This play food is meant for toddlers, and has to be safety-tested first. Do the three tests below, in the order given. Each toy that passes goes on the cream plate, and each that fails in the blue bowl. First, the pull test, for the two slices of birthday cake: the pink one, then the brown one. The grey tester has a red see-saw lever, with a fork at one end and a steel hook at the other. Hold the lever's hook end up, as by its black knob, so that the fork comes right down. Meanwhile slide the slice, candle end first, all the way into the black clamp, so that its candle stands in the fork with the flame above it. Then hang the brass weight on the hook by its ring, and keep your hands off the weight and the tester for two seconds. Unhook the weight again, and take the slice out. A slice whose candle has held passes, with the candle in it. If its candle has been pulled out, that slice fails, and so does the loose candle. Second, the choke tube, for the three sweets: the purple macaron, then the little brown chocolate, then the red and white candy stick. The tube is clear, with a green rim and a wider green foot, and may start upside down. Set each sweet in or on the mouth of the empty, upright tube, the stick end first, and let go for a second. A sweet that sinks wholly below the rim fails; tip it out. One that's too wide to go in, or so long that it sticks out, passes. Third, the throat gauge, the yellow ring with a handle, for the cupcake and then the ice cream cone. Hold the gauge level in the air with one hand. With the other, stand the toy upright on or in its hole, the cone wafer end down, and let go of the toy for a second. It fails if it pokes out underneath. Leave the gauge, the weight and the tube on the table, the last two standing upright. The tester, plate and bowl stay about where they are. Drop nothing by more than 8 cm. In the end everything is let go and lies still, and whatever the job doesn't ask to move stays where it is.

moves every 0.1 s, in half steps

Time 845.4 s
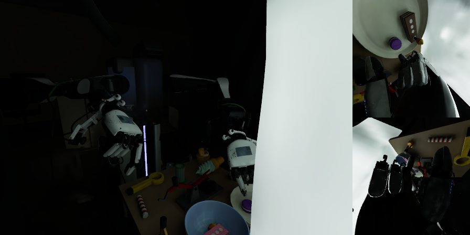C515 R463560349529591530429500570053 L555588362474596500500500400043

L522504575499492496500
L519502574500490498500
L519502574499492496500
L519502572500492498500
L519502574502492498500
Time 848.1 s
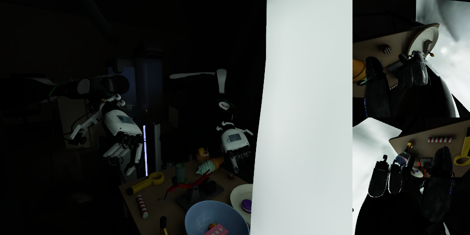C515 R463560349529591530429500570053 L559590395474596495517500402043

L496532501
L496534503
L494532501
L492528500
L496526499
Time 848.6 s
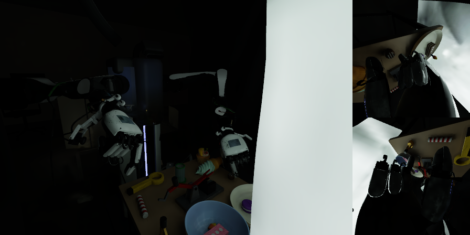C515 R463560349529591530429500570053 L560596396474596495518500402043

L496522499
L496520499
L496516499
L496516499
L496516499
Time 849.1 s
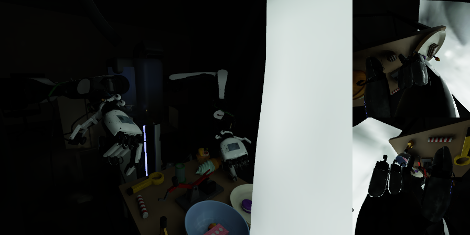C515 R463560349529591530429500570053 L559600395474597495518500402043

L498512500500500500460
L498506500500500500460
L500502498500500500469
L498502498500500500478
L498502498500500500478
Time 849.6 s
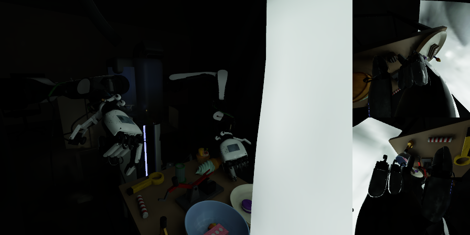C515 R463560349529591530429500570053 L559601395475597495518500402025

L498502498500500500478
hold
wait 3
L498478500
L496454501
L471434496
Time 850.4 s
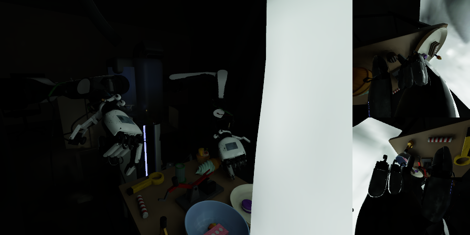C515 R463560349529591530429500570053 L557597396476597497516501401025

L454424495493498504490
L429426492491496506490
L415432495495498503490
L413450494
L413468494498500502490
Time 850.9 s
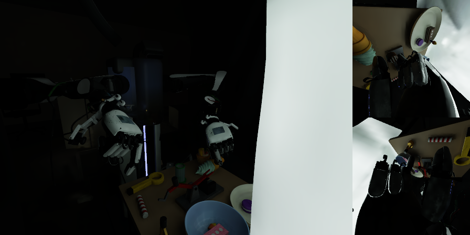C515 R463560349529591530429500570053 L542583395475597493520498402025

L423480494
L419488494502502502490
L417492493
L419496492
L417498493
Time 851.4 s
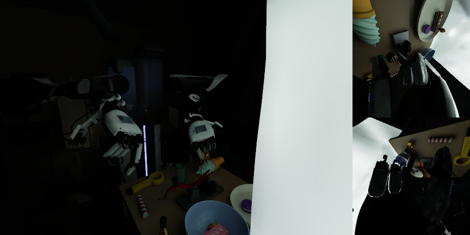C515 R463560349529591530429500570053 L525581394474597495521500402025

L423498494
L431498494500504500490
L442498496
L454496495
L465496497
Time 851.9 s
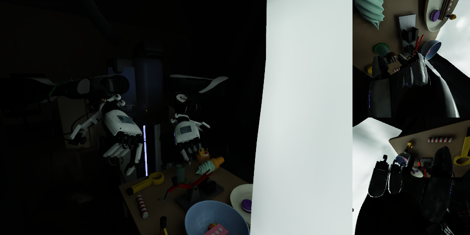C515 R463560349529591530429500570053 L513581393474597496519501402025

L471496496
L477498497
L479496498
L483496497
L483496497
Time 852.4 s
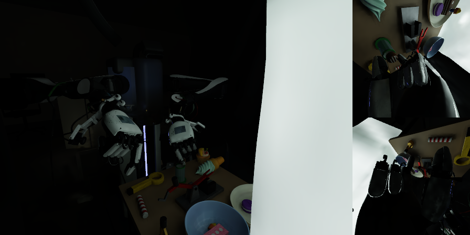C515 R463560349529591530429500570053 L508581393474597496519501402025

L483496497
L489496496
L495496497
hold
hold
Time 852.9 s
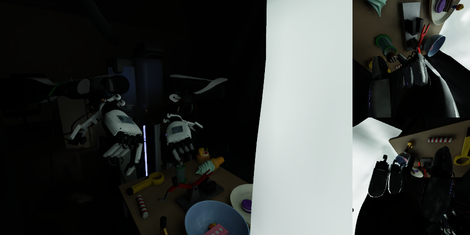C515 R463560349529591530429500570053 L506581392474597496519501402025

hold
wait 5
L500506498500500502490
L499512496
L501514496502500502490
L502518500
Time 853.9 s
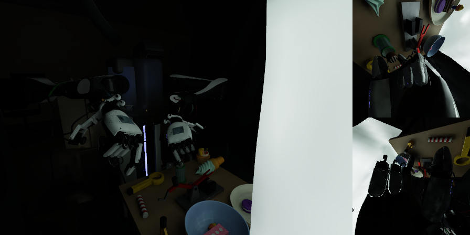C515 R463560349529591530429500570053 L506582391473596495519500402025

L498518500
L496516503
L498508500502502500520
L498504500502502500520
L498502500500500502516
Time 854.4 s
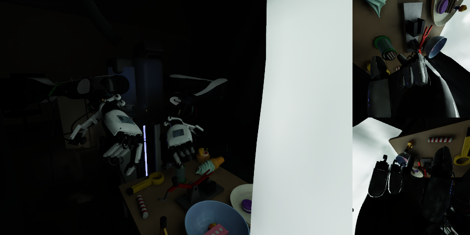C515 R463560349529591530429500570053 L506584391473596496519501402031

L498502500500500502510
L500502500500500500507
L500502500500500500506
L500500500500500500505
L500502502500500500505
L500500502500500500505
L500500500500500500505
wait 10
R516500517489492504505 L502474502
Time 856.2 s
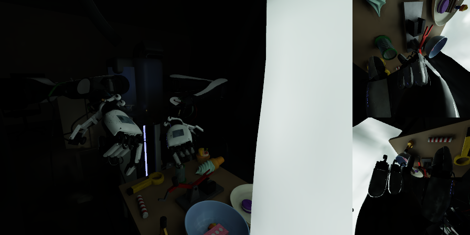C515 R463560349529591530429500570053 L506584391473596496519501402035

R532500534475482509505 L505446505
R542502553474476512505 L523448522495508505540
R544502556478476511505 L545464540492512510540
R536502544482480510500 L555486548498510509535
R533504542482482510500 L566494552500508508523
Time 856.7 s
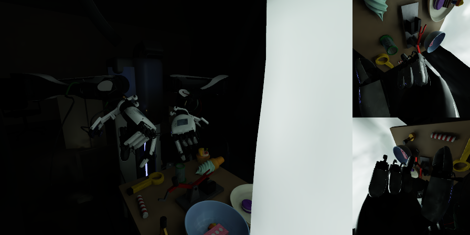C515 R470560356520597514421508560054 L509576397468595497509500400066

R534504544478482513500 L567496556498512511515
R531504541482482512500 L560498551500508508509
R536504546482480510500 L564500552500508508507
R538504547475480509500 L564500554498512511505
R529506541483484508500 L549498541500508508505
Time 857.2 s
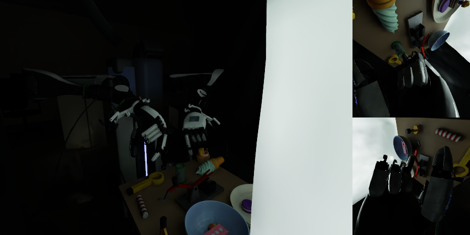C515 R478559364511599495413512547054 L520576410459591502493499400077

R533508548484482510500 L555500540497504507500
R537504548476480511500 L556502543492508512500
R546506556470476512500 L556510552490510512500
R550512565471474510500 L564514552489504506500
R548518565473474510500 L557516547490498510500
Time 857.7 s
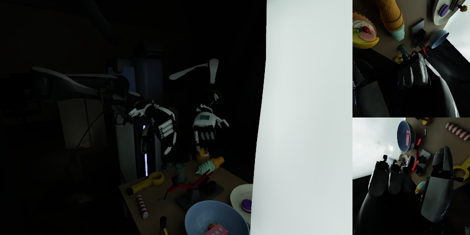C515 R486559372505596471406514531054 L530578419451587499484491402077

R548524565474474512500 L553520546491500506500
R546534566474476514500 L548522545491502504500
R548540565474476512500 L544524546491504504500
R548552564476476511500 L529516531
R546562562476478513500 L513510516
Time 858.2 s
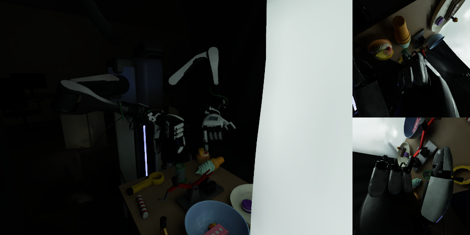C515 R496566384504585447401510509054 L540582428448585494483483403077

R530548545488486509500
R525550540489488506500
R525544532483488506500
R525546532485488507500
R516542529493492508500
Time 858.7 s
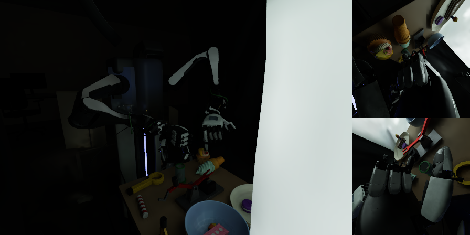C515 R502576391504577437400505499054 L540581428448585494483483403077

R515530523493492504500
R514524519493492504500
R512524516493494504500
R509520512495496503500
R509516512496496503500
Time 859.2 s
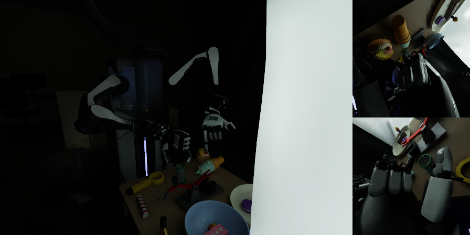C515 R504581394506573432400502494054 L540581428448585494483483403077

R508514511496496501500
R509514512496496501500
R506516511495496503500
R506512509
R503508505
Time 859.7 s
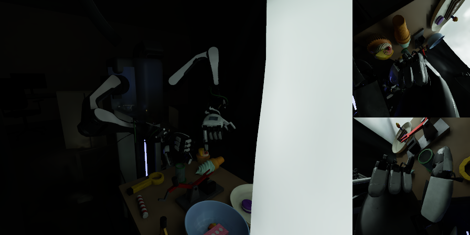C515 R506583396506571430400500491054 L540581428448585494483483403077

R501502504
hold
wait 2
R504518497
R504530491
R503536487
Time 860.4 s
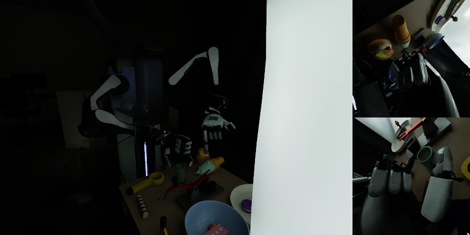C515 R506587395507571430400501491054 L540581428448585494483483403077

R502524489
R502518491
R501516494
R500518492
R500516492
